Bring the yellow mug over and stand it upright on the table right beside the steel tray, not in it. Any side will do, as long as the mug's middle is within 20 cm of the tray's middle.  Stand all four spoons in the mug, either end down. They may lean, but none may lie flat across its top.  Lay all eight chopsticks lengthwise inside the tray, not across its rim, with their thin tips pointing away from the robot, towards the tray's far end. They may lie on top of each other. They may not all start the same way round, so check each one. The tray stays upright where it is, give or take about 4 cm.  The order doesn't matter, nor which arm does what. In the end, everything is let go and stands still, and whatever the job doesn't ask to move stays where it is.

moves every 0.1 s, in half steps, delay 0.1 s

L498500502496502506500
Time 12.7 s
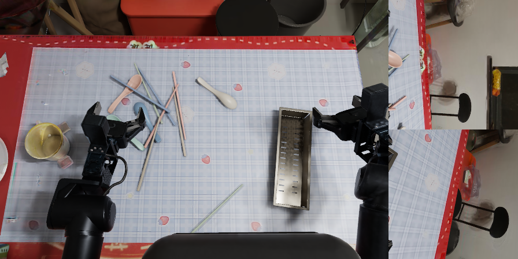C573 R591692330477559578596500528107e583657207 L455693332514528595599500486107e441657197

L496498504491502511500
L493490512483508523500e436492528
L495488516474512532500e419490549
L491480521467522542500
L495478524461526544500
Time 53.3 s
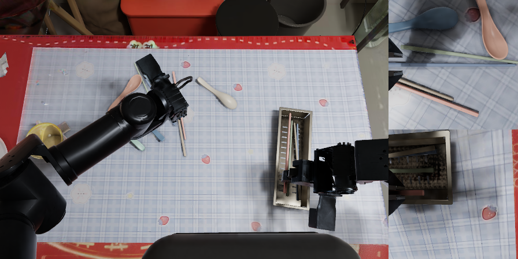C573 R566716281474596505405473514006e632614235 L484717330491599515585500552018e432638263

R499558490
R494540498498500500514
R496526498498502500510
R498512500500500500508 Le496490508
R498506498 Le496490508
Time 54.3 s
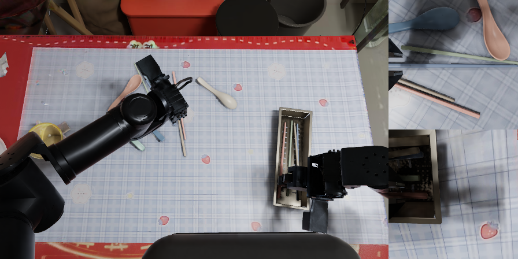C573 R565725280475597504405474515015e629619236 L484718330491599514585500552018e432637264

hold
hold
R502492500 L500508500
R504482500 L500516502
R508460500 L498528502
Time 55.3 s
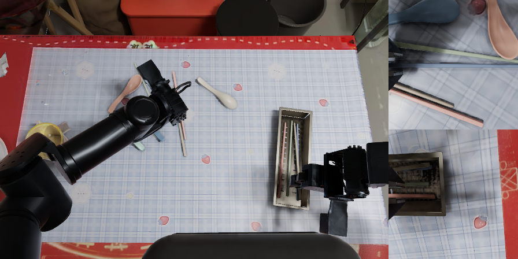C573 R571709278474597503405474515015e635608231 L484725331491599514585500553018e435638264

R602414508 L500508500500500502482
R610418509 L500504500500500502482
R606428508 L500488500500500500491
R598438510 L500474500500500500495
R568458508 L500446500500500500495
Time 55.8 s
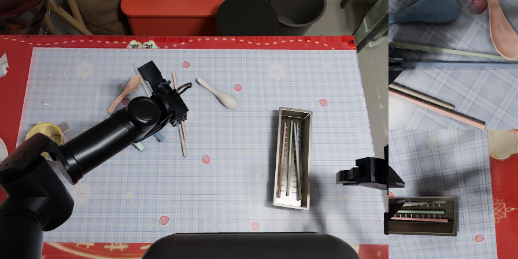C573 R596689277474596503405473514015e641590221 L483725330490599514585501552006e434638264

R548472509 L502424502502500500495
R520486505 L502434506
R510494505 L502454506
R502496502 L500478502
R500496502 L502490504e494490508
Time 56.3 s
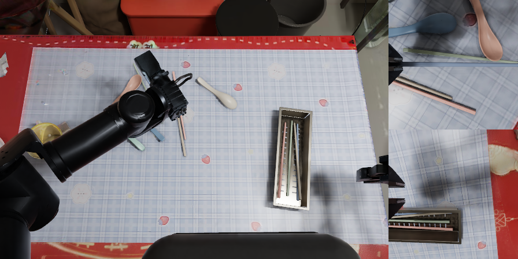C573 R602686278475597504404474515015e642586219 L484712330490598515585501552006e430636264

R500496502 Le496492506
R500498502
R500498502
hold
L510496493498502496495
L521492485498506494495
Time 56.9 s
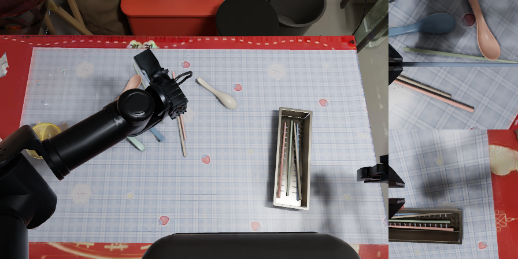C573 R602686279475597504404474515015e642586219 L484711330491599515585500552006e429635265

L548480469497510488495
L569472456495514482495
L590466441495520476495
L598462436498522474495
L606466430498522472495
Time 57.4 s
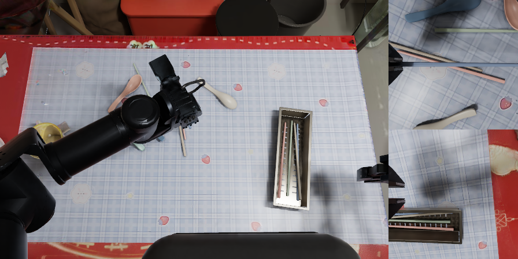C573 R602686279475597504404474515015e642586219 L499705321507599512590489541006e428636263

L609472429498522470495e510510495
L613482427498524470495e516512493
L611490425500524472495
L613494423502524470495
L611496421502524470495
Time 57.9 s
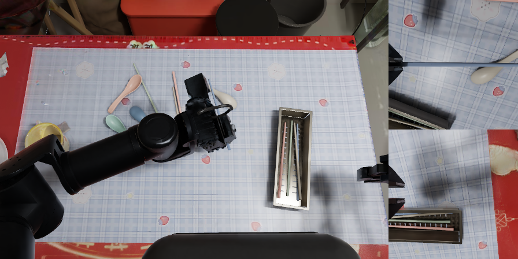C573 R602686279475597504404474515015e642586219 L530699302537592508590462521006e433640261

L611504423502522470495
L611510423504522470495
L607522422504520472495
L605528424506520472495
L594540432505516476495
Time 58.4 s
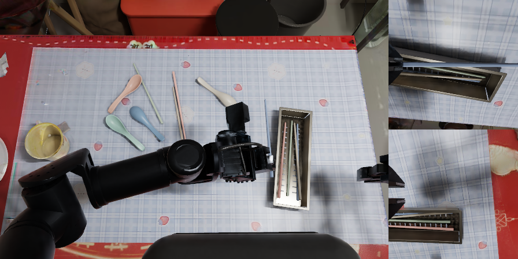C573 R602686279475597504404474515015e642586219 L558701284562578503578438502006e443646257

L584548441503514480495e559520478
L563558460501510488495
L548564475500504494495
L531560490
L523552491
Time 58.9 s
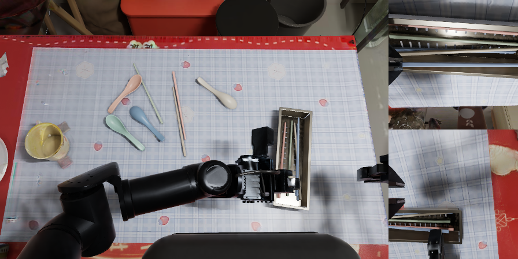C573 R602686279475597504404474515015e642586219 L573714276571571501570429495006e456649254

L512534497500500502514
L508522496500500502511
L504510498500500500509
L502506498
hold
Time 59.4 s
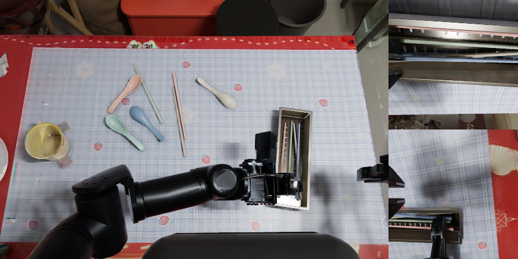C573 R602686279475597504404474515015e642586219 L575719276571571501571430495016e460649253

hold
hold
hold
hold
hold
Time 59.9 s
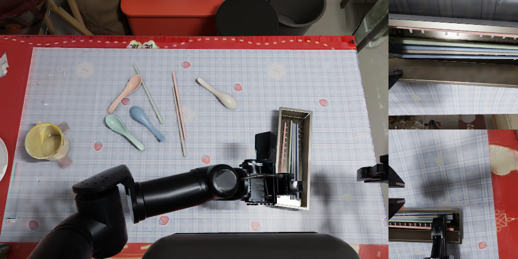C573 R602686279475597504404474515015e642586219 L575719275570571501571430495016e460649253

hold
L496492500
L494484500
L484464501
L478448505
L459444514500498504509
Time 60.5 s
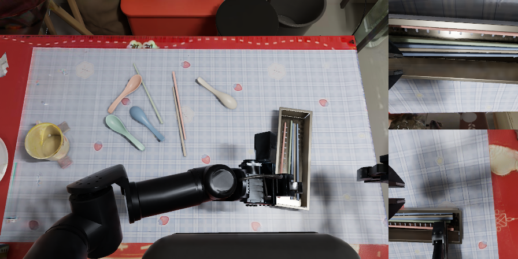C573 R602686279475597504404474515015e642586219 L572713275570572500571430494016e455649253

L445446519499496510509
L420460535501494520506
L405472544500492526500
L391488553502488530500
L384496555504488532500
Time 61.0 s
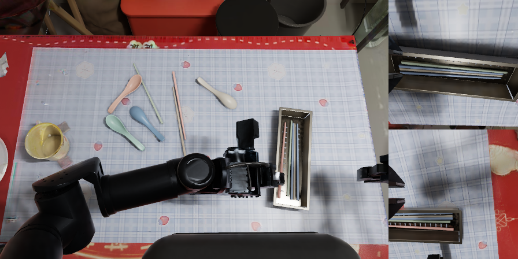C573 R602686279475597504404474515015e642586219 L551707282554584503584446499024e442647255

L382506555504488534500
L382508557504488534500
L382512555506486534500
L382516555506486532500
L385520553506488532500
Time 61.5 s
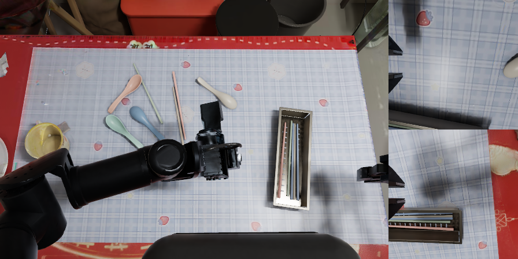C573 R602686279475597504404474515015e642586219 L524710293527596509596472507024e431643257

L382524555508486535500e472490498
L393526550506488530500e480494497
L407528538504488526500
L432520530505492518500
L457512519503494512500
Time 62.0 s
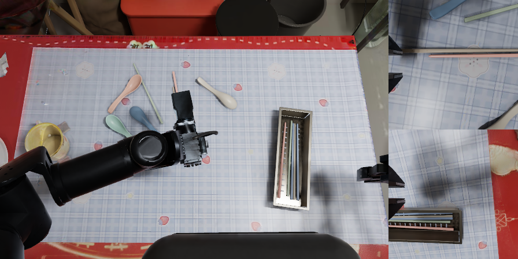C573 R602686279475597504404474515015e642586219 L498717304499599516599498516024e426640257

L477504511502498506500
L492500505
L496500504
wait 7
L500506500
L498514500
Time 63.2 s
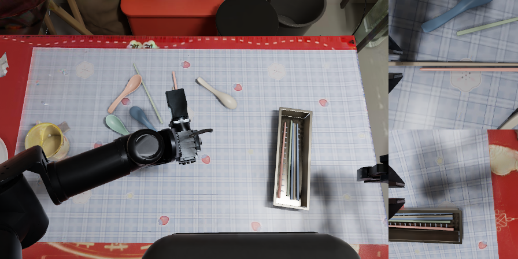C573 R602686279475597504404474515015e642586219 L495718306496598517598501517024e425640257

L498528500
L500536500
L502534498
L502528498
L504520498
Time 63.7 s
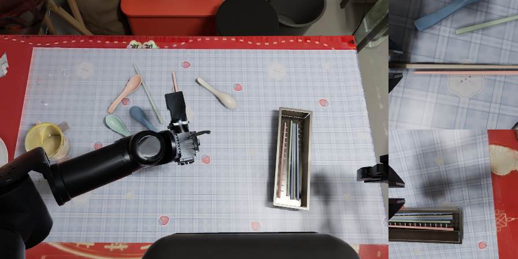C573 R602686279475597504404474515015e642586219 L494725307496598517598501517024e427641257

L502514496
L504506496498502500476
L504504496498502500476
L506500498500500498486
L504500498500500498495
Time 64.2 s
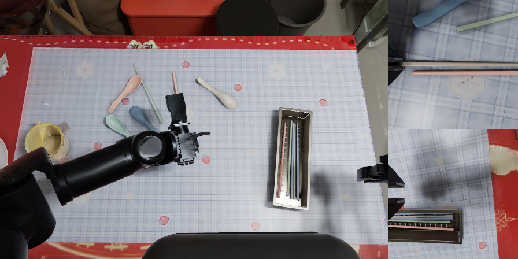C573 R602686279475597504404474515015e642586219 L494727307496598517599501517006e428641257

L504500498500500500495
L502500498500500500495
L504486498
L502472498
L502446502
L500424506
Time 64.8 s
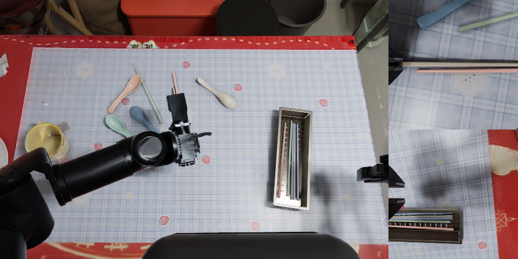C573 R602686279475597504404474515015e642586219 L494722305496599516599502516006e426640257

L502432508
L502452508
L500476504e489484511
L500488506e493488512
L498498504
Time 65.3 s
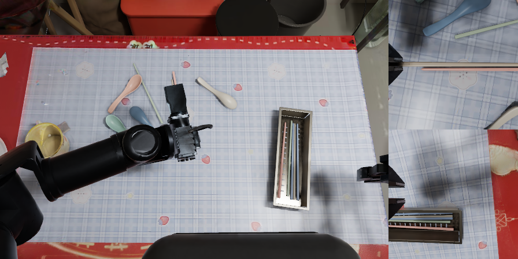C573 R602686279475597504404474515015e642586219 L495712306496599517599501517006e423638259

hold
hold
L514498495500502496495
L527496490498504492495
L560494474497506484495
L585494461497510478495
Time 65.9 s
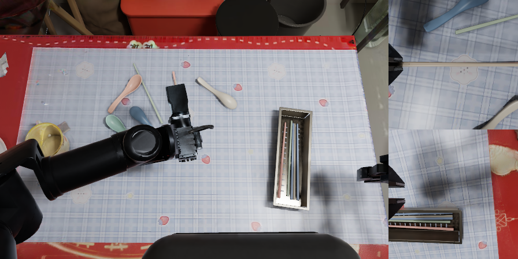C573 R602686279475597504404474515015e642586219 L500711304502599516599495515006e424638259

L611492449498514472495
L622492445498514470495
L628492440496516468495
L628492440498516468495
L624494441500514468495
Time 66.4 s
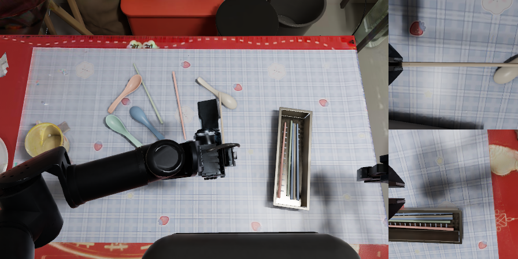C573 R602686279475597504404474515015e642586219 L530709292531594513595468502006e433643257

L624494439500514468495
L622496439500514468495
L624494441500514468495
L611506447500512472495
L599514454501510476495e561518478
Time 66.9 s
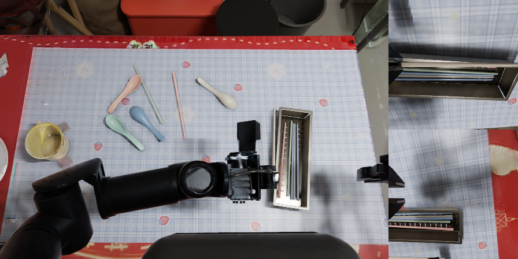C573 R602686279475597504404474515015e642586219 L561707278559581509581442491006e446648254

L572538468501506486495
L557552479498504492495
L535556492
L522552497
L510538499500500500514
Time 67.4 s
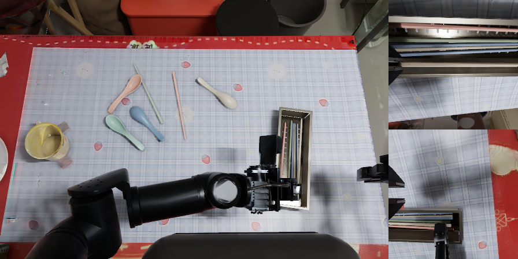C573 R602686279475597504404474515015e642586219 L574717274565576507576436488006e458650251

L506522498500500500511
L502510498500500502509
L502504498
hold
hold
